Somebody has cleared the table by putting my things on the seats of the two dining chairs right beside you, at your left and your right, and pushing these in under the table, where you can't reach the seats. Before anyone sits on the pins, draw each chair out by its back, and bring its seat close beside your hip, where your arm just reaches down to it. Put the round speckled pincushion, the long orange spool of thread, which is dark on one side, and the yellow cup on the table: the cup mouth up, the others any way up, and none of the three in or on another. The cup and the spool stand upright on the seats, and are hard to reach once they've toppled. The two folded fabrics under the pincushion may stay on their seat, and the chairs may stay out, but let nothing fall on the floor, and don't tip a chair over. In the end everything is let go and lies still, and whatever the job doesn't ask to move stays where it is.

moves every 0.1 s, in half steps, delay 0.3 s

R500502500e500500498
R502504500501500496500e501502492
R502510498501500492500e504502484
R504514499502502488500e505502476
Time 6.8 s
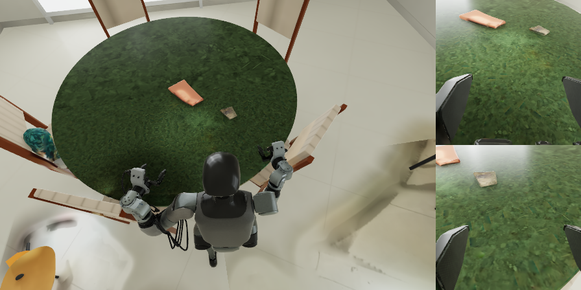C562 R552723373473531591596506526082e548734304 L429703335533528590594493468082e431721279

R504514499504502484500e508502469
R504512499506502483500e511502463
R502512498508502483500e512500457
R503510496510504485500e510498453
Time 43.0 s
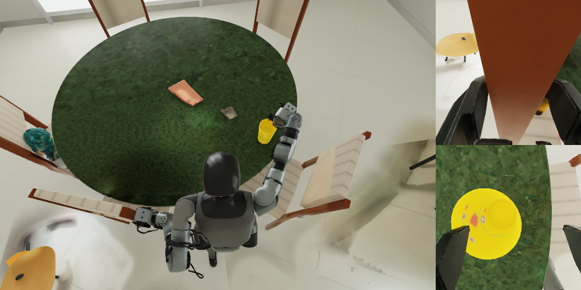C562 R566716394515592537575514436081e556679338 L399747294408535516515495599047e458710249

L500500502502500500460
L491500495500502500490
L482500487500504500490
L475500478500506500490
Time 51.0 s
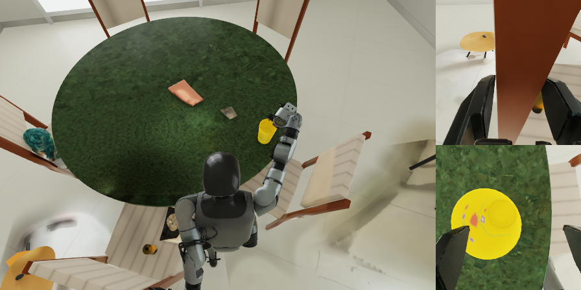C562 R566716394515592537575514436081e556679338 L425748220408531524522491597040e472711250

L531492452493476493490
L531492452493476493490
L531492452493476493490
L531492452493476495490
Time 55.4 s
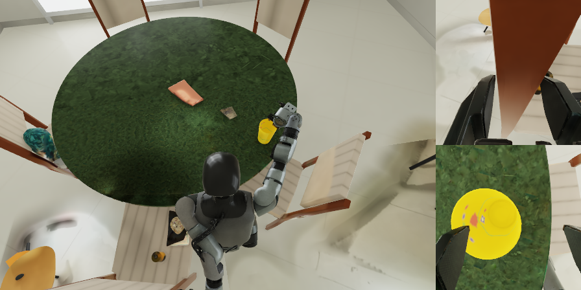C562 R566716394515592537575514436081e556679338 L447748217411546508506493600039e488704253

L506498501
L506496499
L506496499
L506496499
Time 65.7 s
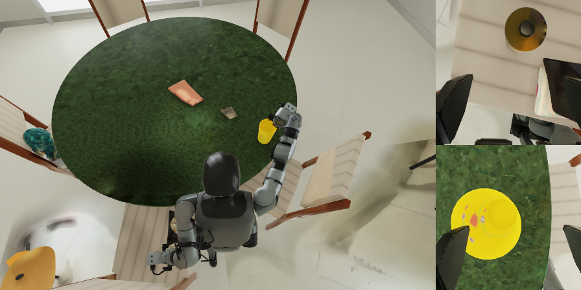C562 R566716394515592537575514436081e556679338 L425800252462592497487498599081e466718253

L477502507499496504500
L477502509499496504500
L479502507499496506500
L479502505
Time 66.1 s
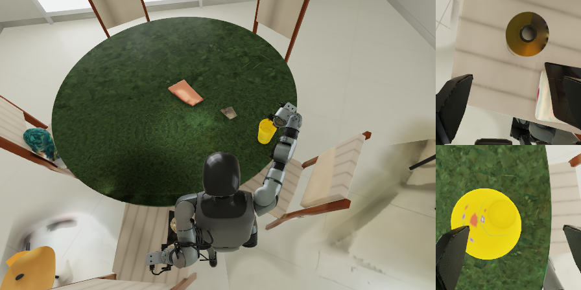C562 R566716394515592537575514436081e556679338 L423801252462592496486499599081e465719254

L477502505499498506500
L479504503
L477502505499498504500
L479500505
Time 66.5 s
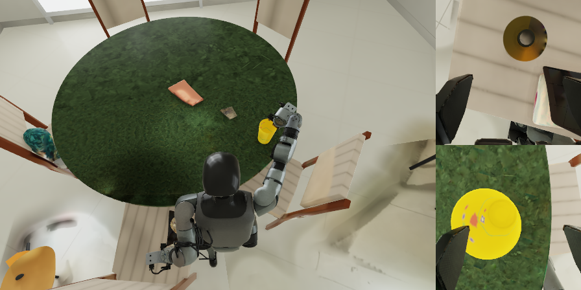C562 R566716394515592537575514436081e556679338 L422802252461592495484499599081e464720255

L481496508
L485496508
L485496508
L485496508
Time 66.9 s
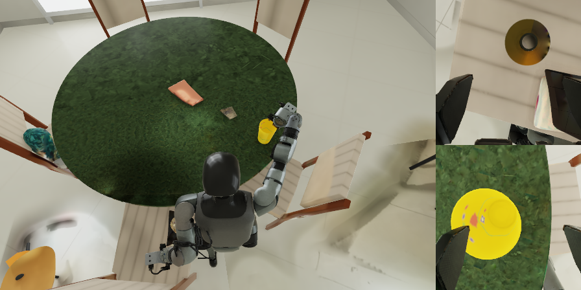C562 R566716394515592537575514436081e556679338 L421803252461592494483500599081e463721255

L485496508
L489498507
L493498505
L496500503
L498500502
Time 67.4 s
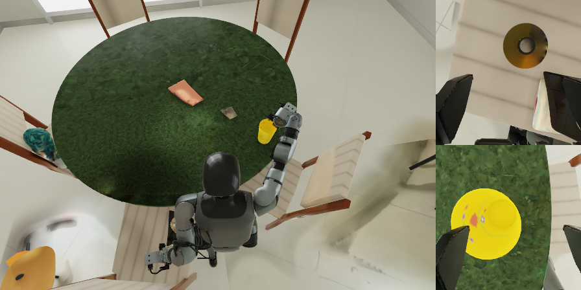C562 R566716394515592537575514436081e556679338 L420802252460592494483499599081e462721256

hold
hold
hold
L488502500498494502500
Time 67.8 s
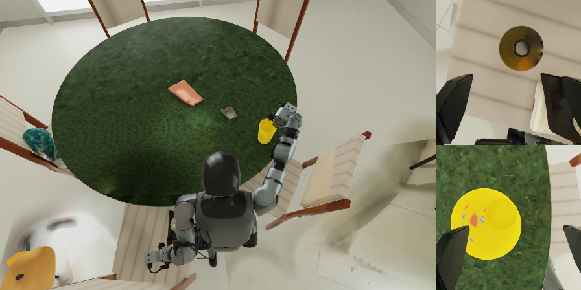C562 R566716394515592537575514436081e556679338 L419802253460591494483499599081e462722256

L475504503498490502500
L478502501498490502500
L482510496498488502500
L488518496500486500500
L486520496500486500500
L489518492498486502500
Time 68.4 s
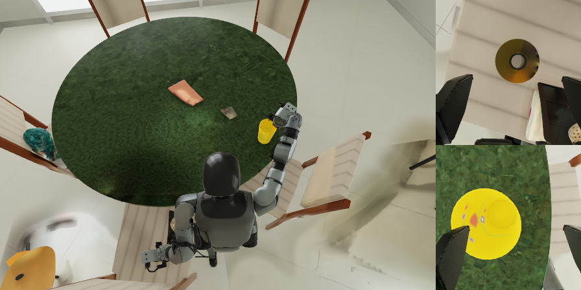C562 R566716394515592537575514436081e556679338 L416803254459591492479499598081e460723257

L493518493498488502500
L493518495498488502500
L493514495498490502500
L495514495500492502500
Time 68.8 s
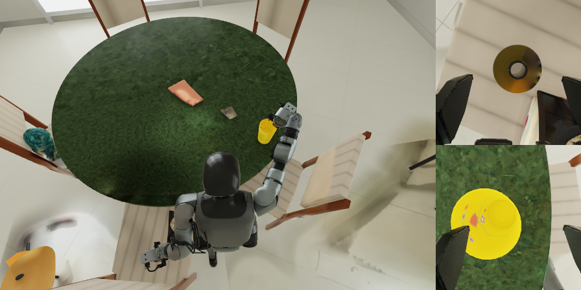C562 R566716394515592537575514436081e556679338 L414806254459590488471500596081e457726261

L497514496500492500500
L497512496498492500500
L496510497498494500500
L498510498500494502500
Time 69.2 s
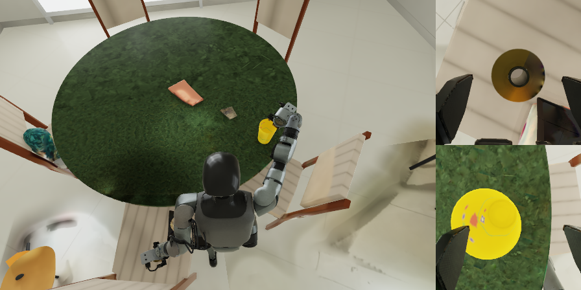C562 R566716394515592537575514436081e556679338 L412809253459590485466500594081e455728264

L496510497
L498510498500494502500
L498508498498492500500
L498508500498492500500
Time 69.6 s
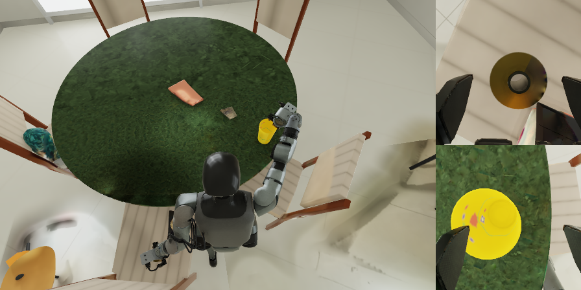C562 R566716394515592537575514436081e556679338 L411811253459590483462500592081e453730267

L498508500498492502500
L498510498498492502500
L501510496498490502500
L499508496498490502500
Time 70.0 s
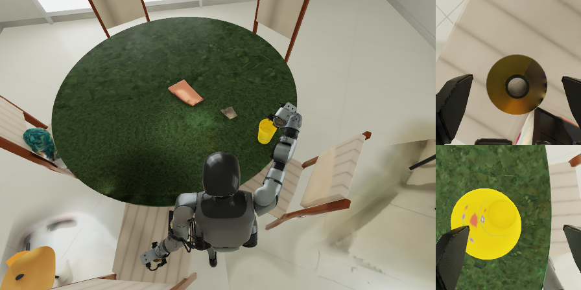C562 R566716394515592537575514436081e556679338 L411812253459589481458500591081e452731270

L499508496498492502500
L499506496498494500500
L503504492
L507504493
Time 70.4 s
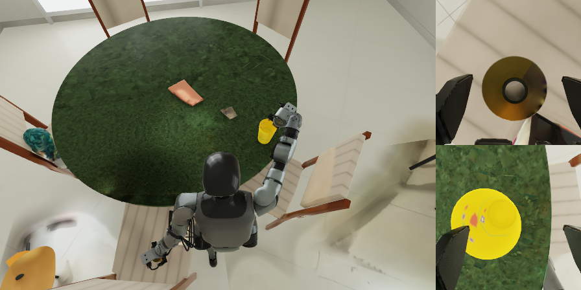C562 R566716394515592537575514436081e556679338 L410814254459588478452500588081e449733275

hold
L499504504
L499504506
L499504504
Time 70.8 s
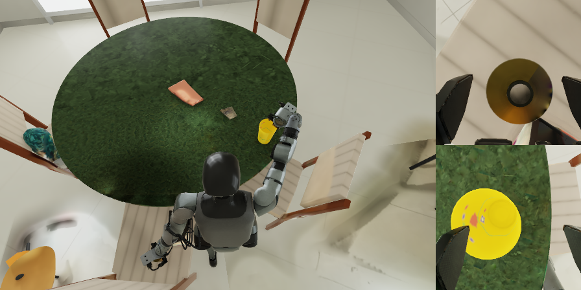C562 R566716394515592537575514436081e556679338 L410814252460588475449501586081e446733278

hold
hold
hold
L500500502500500500460
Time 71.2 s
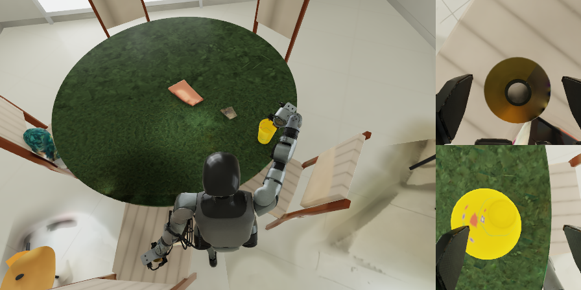C562 R566716394515592537575514436081e556679338 L410814253460588476449501586081e446733278

L500500500500500500460
L500500500500500500460
L500500500500500500460
L500500500500500500460
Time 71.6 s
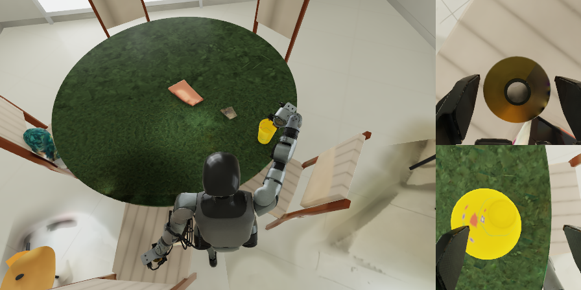C562 R566716394515592537575514436081e556679338 L410814253460588476450501586049e446733279

L500500500500500500460
L500500500500500500460
L493494495502502498490
L495490495
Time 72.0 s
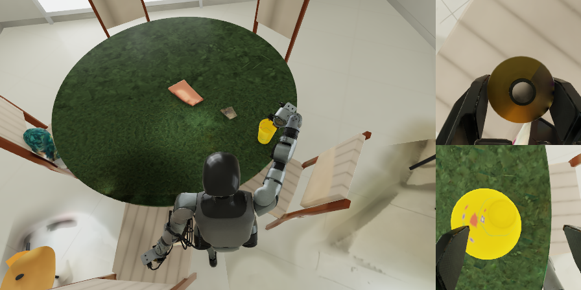C562 R566716394515592537575514436081e556679338 L410814253460588476450501586048e446733278

L493480493
L497482496e536488444
L492476513506502499490
L485474524506502499490
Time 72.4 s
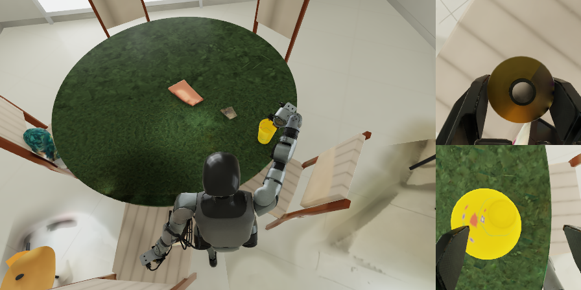C562 R566716394515592537575514436081e556679338 L410813252460589476451501587048e446732277

L495468507504500497490
L499468506504500497490
L499468508504500497490
L499468506
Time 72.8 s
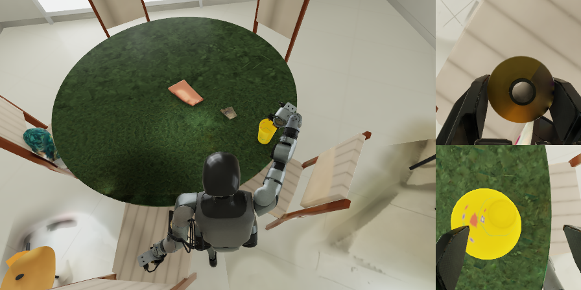C562 R566716394515592537575514436081e556679338 L409809251461589477453503588048e452730267

L497480504
L498490502
L499494496
L497494496
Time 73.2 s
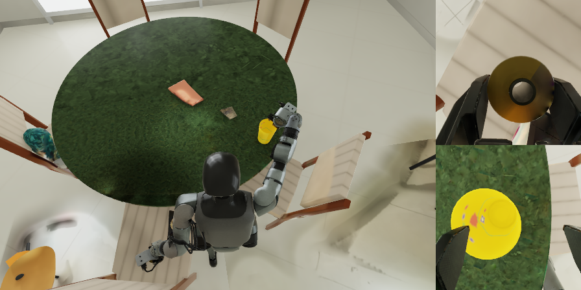C562 R566716394515592537575514436081e556679338 L409804252463590478455503589048e454726262

L497494494
L499494492
L499496494
hold
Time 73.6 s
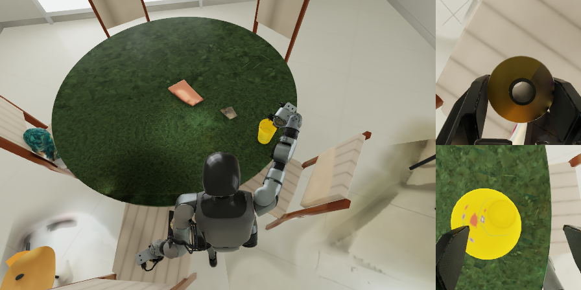C562 R566716394515592537575514436081e556679338 L409804253463591479455502589048e455726262

hold
hold
hold
L494496497e496498499
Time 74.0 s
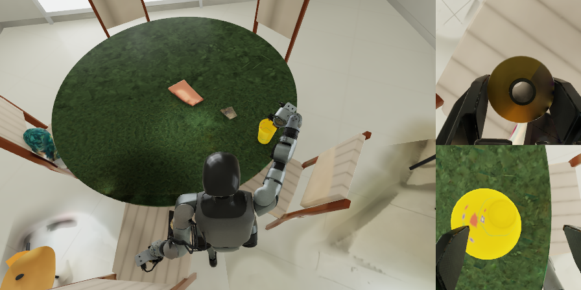C562 R566716394515592537575514436081e556679338 L409803252463590479453502588048e454726261

L478488497500504502490e488494498
L454472494499508504490e476486497
L424452494499512510490e462480495
L404434497498516512490e452472496
L388418505498520514490e444464497
L377402514498524516490e437456502
L371386529498528516490e434448507
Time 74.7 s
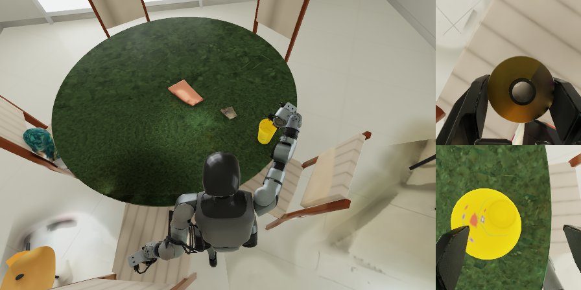C562 R566716394515592537575514436081e556679338 L398796251458588480458501591048e449722261

L373374546500532516490e432442513
L378364564500536516490e433434521
L390360584500538514490e435430532
L405358610501540510490e438428542
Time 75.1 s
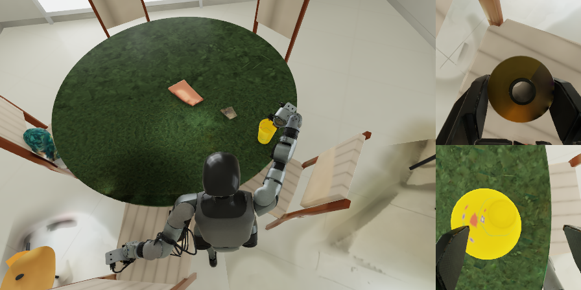C562 R566716394515592537575514436081e556679338 L378779253448584484472500596048e439715261

L424362629501544506490e444428553
L446370644502546502490e452428560
L471384654502546500490e463432566
L495398661501546496490e470438571
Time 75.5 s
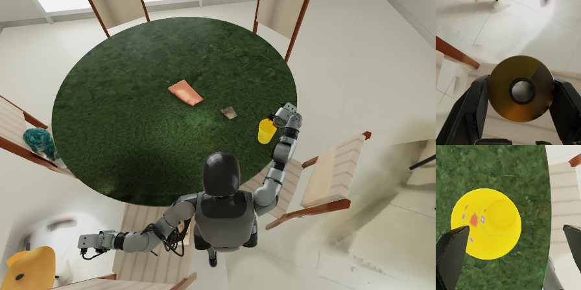C562 R566716394515592537575514436081e556679338 L358754268439579496496501600048e428702267

L518416666501548492490e480446574
L537430662500546488490e488452577
L551448648498544486490e494460574
L563462636498540484490e501468571
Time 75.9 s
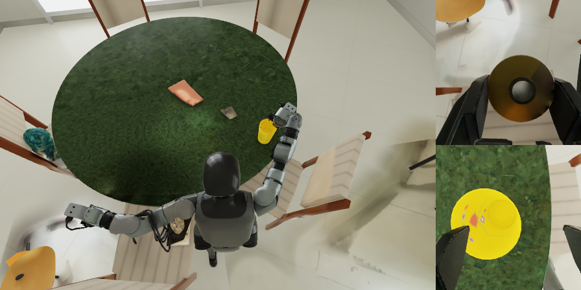C562 R566716394515592537575514436081e556679338 L354731299441579515529504596048e421689280

L565474618498536484490e504476561
L564484597496530485490e507482553
L556490578498524488490e508488543
L545494554497516490490e506492529
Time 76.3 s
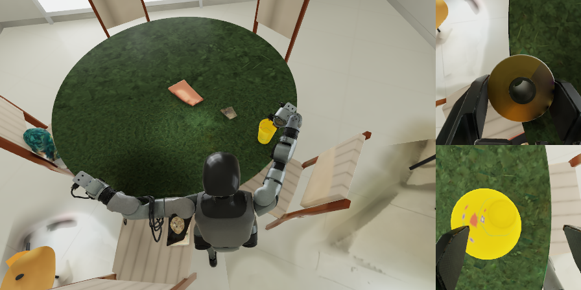C562 R566716394515592537575514436081e556679338 L363724324454585526553504584048e420682293

L530494534501510492490e504494519
L515496520503506496490e503498508
L505496509
L501496508
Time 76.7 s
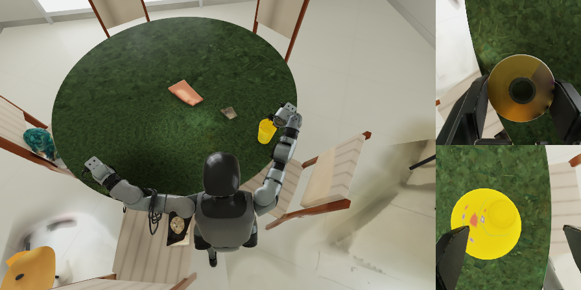C562 R566716394515592537575514436081e556679338 L371723333462588527563504578047e421680299

L501494506
L499494506
L499494506
L499496504
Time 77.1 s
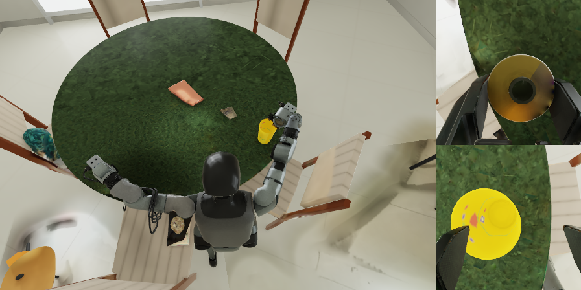C562 R566716394515592537575514436081e556679338 L372723334463589527564503577047e421680300

L501498504
hold
L500502500e500500500
L496506501e498502498
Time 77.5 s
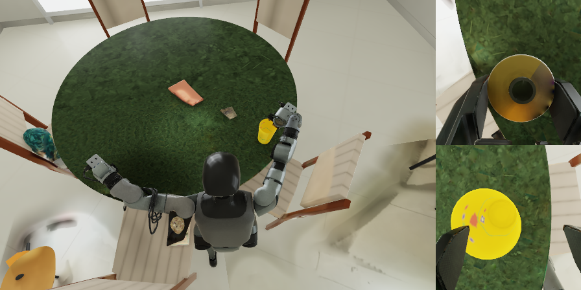C562 R566716394515592537575514436081e556679338 L372723335463588529564502577047e421680300

L494516501502500502490e497506494
L494526501e496510487
L497536504e494514483
L502544502e496516487
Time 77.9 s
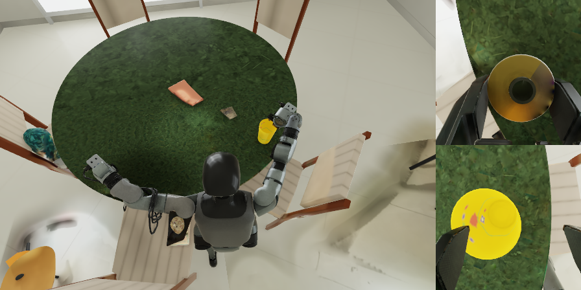C562 R566716394515592537575514436081e556679338 L372723335463588528564502577047e421680300

L503550494e494516485
L505548491496498497490e495514489
L506532497e498510498
L504516501e500506502
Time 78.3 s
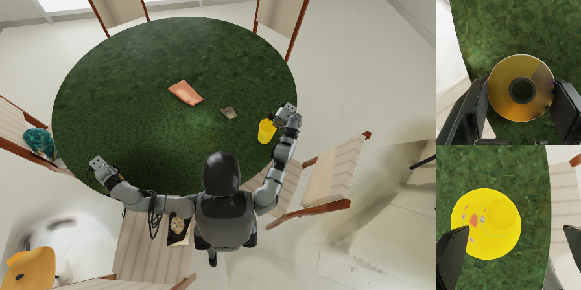C562 R566716394515592537575514436081e556679338 L371730335462588530564502577047e420682297

L501508496
hold
hold
hold
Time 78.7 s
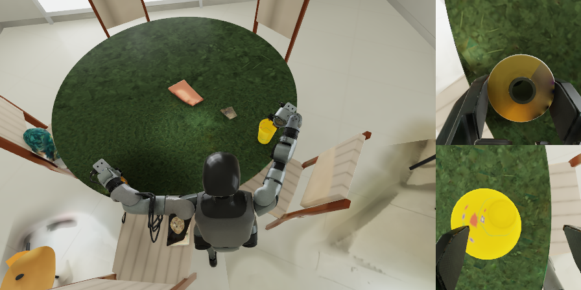C562 R566716394515592537575514436081e556679338 L372734335463588529564502577047e420684296

L500500500500500500536
L500500500500500500536
L502498500500500500530
L502496500500500500510
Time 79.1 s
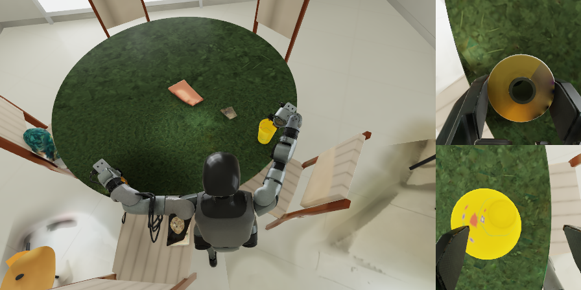C562 R566716394515592537575514436081e556679338 L372734335463588529564502577050e420684296

L504486497500504498500
L507474495500506498500
L506468489500508498500e497510490
L508466489502508498500e497510490
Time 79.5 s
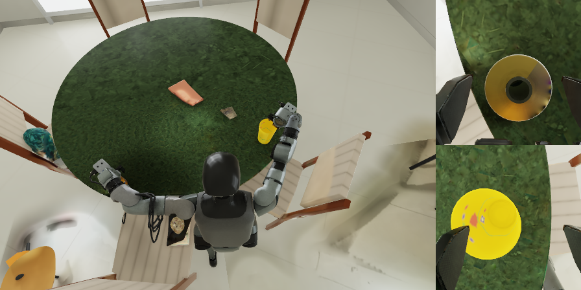C562 R566716394515592537575514436081e556679338 L373734335464588530564501577081e420684295

L504476482496506499500
L503476480496504501500
L503468494504506503500
L502468498508506503500
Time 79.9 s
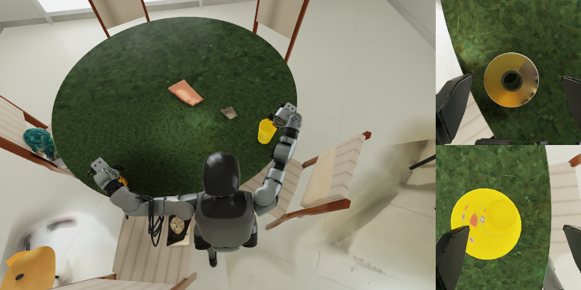C562 R566716394515592537575514436081e556679338 L374729334466588533567497574081e420685294

L495470495509504507500
L489468494511502510500
L486466496513502510500
L484464498515502510500
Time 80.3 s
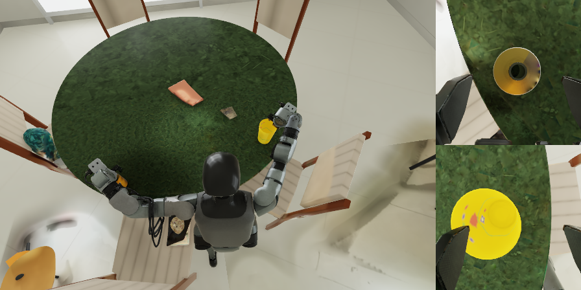C562 R566716394515592537575514436081e556679338 L374724332466587536568496573081e419685292

L484466496515502510500
L485464494513502512500
L486462496513502512500e503490478
L486462496513502512500e505488476
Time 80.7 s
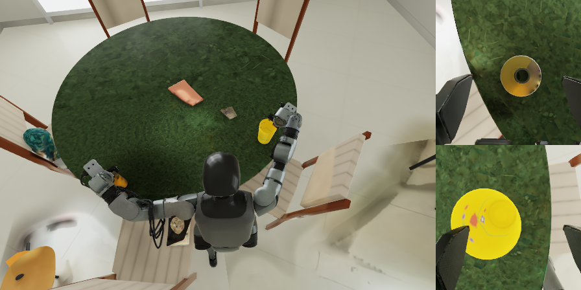C562 R566716394515592537575514436081e556679338 L372719331463582543569493572081e419686289

L490460501517502510500
L495464509517504508500
L499478506509504505500
L499490504
